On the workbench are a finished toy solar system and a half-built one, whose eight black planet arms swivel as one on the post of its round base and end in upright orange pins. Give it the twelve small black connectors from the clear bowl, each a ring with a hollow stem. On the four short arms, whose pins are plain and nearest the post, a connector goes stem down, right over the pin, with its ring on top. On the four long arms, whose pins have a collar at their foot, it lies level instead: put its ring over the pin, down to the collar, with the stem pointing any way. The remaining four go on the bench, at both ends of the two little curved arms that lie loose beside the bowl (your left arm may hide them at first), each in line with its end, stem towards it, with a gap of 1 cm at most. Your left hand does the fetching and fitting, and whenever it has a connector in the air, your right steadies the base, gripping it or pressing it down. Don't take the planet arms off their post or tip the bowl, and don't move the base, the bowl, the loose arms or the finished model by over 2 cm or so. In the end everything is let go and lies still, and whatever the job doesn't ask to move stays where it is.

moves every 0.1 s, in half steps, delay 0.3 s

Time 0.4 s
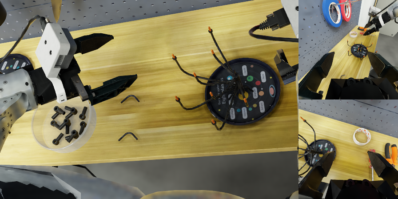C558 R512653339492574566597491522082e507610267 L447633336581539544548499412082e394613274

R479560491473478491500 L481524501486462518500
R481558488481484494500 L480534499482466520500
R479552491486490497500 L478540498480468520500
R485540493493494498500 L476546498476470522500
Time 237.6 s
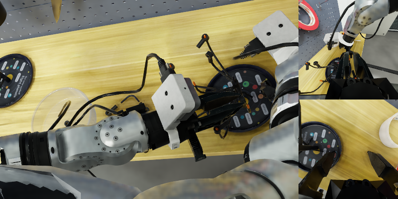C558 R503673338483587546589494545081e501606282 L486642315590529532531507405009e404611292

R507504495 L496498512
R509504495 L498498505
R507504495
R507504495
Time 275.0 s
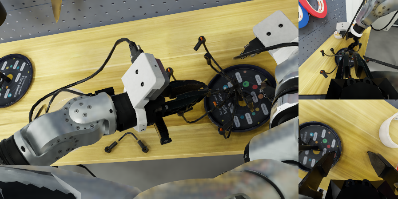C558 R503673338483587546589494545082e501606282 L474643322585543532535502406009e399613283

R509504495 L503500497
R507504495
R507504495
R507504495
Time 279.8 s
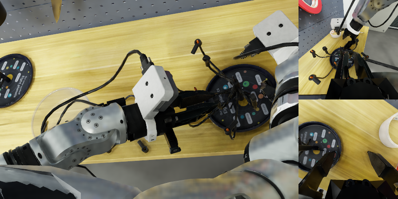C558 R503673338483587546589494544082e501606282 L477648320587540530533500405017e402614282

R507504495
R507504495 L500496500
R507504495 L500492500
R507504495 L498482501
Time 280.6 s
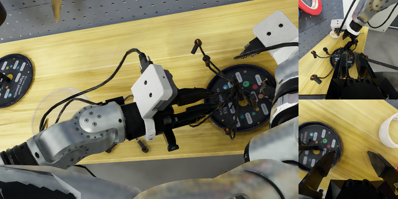C558 R503673338483587546589494544082e501606282 L476646319587540529532500405017e400614282

R507504495 L428496519496476501500
R507504495 L428500519499476503500
R507504495 L427502521499476503500
R507504495 L422502521498474505500
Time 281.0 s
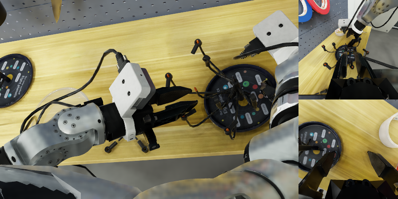C558 R503673338483587546589494544082e501606282 L466645321582543537541499409017e394611279

R507504495 L419506522496472506500
R507504495 L419506522496472506500
R507504495 L419510522495470508500
R507504495 L424508520493472509500
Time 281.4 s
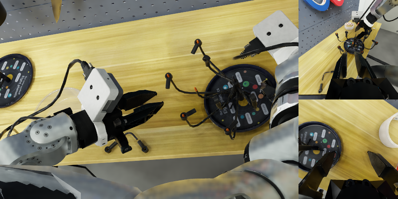C558 R503673338483587546589494544082e501606282 L452647324574548548554499416017e387608274

R507504495 L422510519489470511505
R507504495 L417514519486468514505
R507504495 L431512516489474511500
R507504495 L433512515486472514500
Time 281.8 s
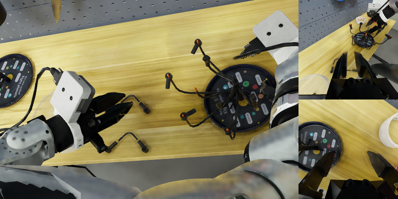C558 R503673338483587546589494544082e501606282 L441648326564553556566499425018e383605270

R507504495 L425516516482468515500
R507504495 L421520513475464518500
R507504495 L423520512473464519500
R507504495 L431520509470466518500e503502507
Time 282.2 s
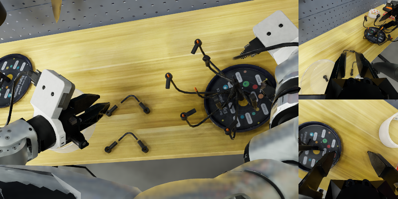C558 R503673338483587546589494544082e501606282 L428651329548563561579499439022e381603269

R507504495 L433518508470466518500e507506512
R507504495 L438518506468466517500
R507504495 L441518503467468515500
R507504495 L446522499463468514500
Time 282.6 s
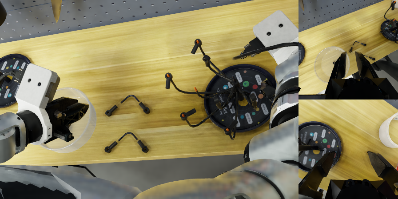C558 R503673338483587546589494544082e501606282 L417654331529577557589499455022e381602271

R507504495 L450522498462468512500
R507504495 L457520495461470510500
R507504495 L459520492459470509500
R507504495 L464520490458470507500
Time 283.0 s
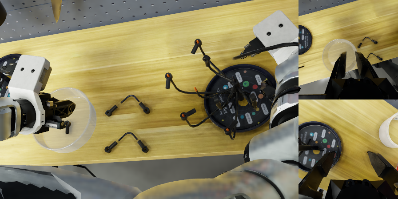C558 R503673338483587546589494544082e501606282 L410657333514588545596500471022e384604277

R507504495 L469518491457470506500
R507504495 L473520487456472504500
R507504495 L474518488456472504500
R507504495 L478520487462476502500
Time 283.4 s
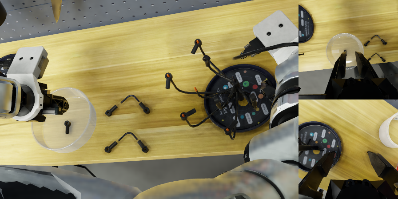C558 R503673338483587546589494544082e501606282 L406659333504597525599500487022e389605286

R507504495 L482520486468480499500e510472543
R507504495 L484520485478486500500e501474530
R507504495 L488520490485490499500
R507504495 L495516493493494498500
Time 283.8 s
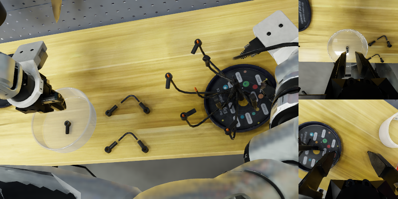C558 R503673338483587546589494544082e501606282 L403661332501600505600499499022e393603295

R507504495 L491508499
R507504495 L491504499
R507504495 L491502499
R507504495 L492500501
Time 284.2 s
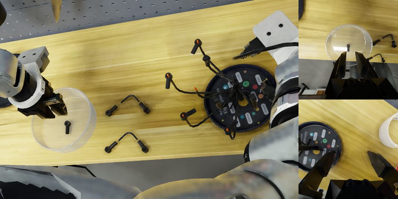C558 R503673338483587546589494544082e501606282 L403664331502600499600498503022e394601298

R507504495 L494500500
R507504495 L494500500
R507504495 L496498501
R507504495
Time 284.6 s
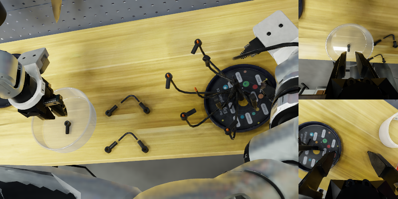C558 R503673338483587546589494544082e501606282 L402664331501600498600499503022e394601298

R507504495
R507504495
R507504495
R507504495 L500506500
R507504495 L498510501
R507504495 L496524501
R507504495 L497536499
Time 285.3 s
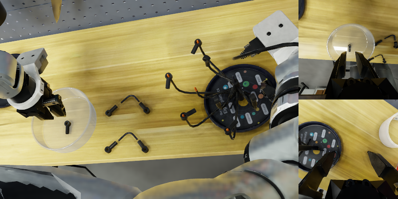C558 R503673338483587546589494544082e501606282 L402664331501600498600499504022e394601299

R507504495 L496540500
R507504495 L499540496499504503500
R507504495 L497530497
R507504495 L498524494
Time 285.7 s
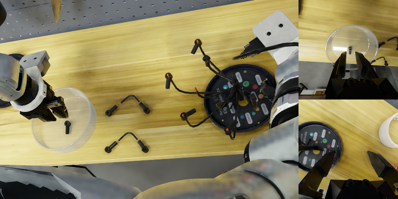C558 R503673338483587546589494544082e501606282 L402669331502600499600498505022e396601300

R507504495 L499514498
R507504495 L501510497
R507504495 L501506497
R507504495 L503504497
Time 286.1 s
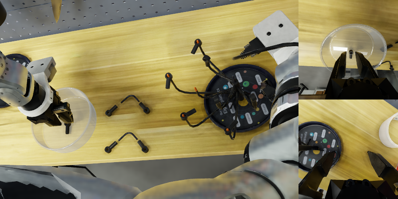C558 R503673338483587546589494544082e501606282 L401673331501600498600499504022e398601301

R507504495 L503504497
R507504495 L503504497
R507504495 L501502497500502500484
R507504495 L502502499500500500484
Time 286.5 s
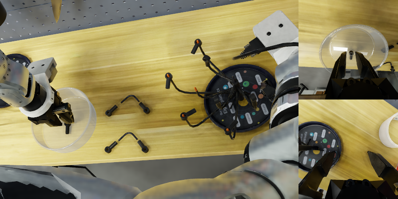C558 R503673338483587546589494544082e501606282 L401673331501600499600499504022e399601301

R507504495 L502500499500500500493
R507504495
R507504495
R507504495
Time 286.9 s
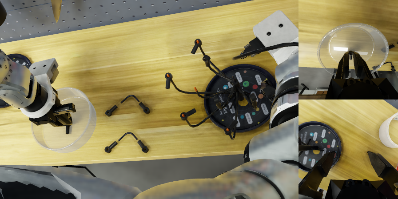C558 R503673338483587546589494544082e501606282 L402674331500600498600500503010e399601301

R507504495 L502496499499500498504
R507504495 L502492499
R507504495 L500478500
R507504495 L496466501
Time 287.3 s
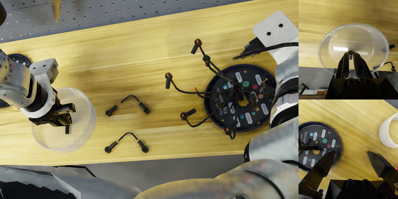C558 R503673338483587546589494544082e501606282 L402673331500600498600500503010e398601301

R507504495 L501456502
R507504495 L503450503
R507504495 L506458504
R507504495 L503468503
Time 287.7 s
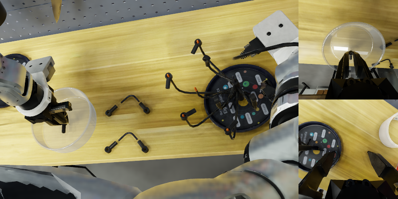C558 R503673338483587546589494544082e501606282 L401669331500600498600500503010e396601300

R507504495 L503482503
R507504495 L501490502
R507504495 L499494503
R507504495 L499496503
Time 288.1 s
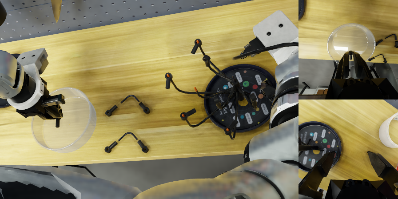C558 R503673338483587546589494544082e501606282 L402664331500600498600500503010e394601299

R507504495
R507504495 L499498503
R507504495
R507504495
R507504495
R507504495 L501498502500504500500
R507504495 L500500500500508500500
R507504495 L497502499501520502500
R507504495 L496502500501530502500
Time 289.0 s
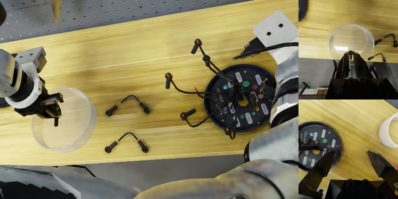C558 R503673338483587546589494544082e501606282 L402663331501600498600499503010e393600299

R507504495 L496502501501540504500
R507504495 L496504501500546504500
R507504495 L497508497500548504500
R507504495 L495508498500548504500
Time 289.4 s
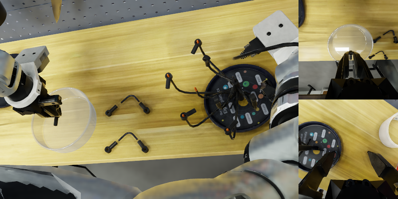C558 R503673338483587546589494544082e501606282 L402663332502600499599498488010e392598299

R507504495 L497508497499550503500
R507504495 L496506500501550502500
R507504495 L494506500501550502500
R507504495 L496506500501550502500
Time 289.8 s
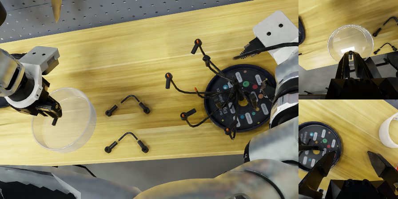C558 R503673338483587546589494544082e501606282 L402663332501600498592498461010e391595301

R507504495 L496506501501550502500
R507504495 L496506500501550504500
R507504495 L494506502501550504500
R507504495 L497504503501550502500
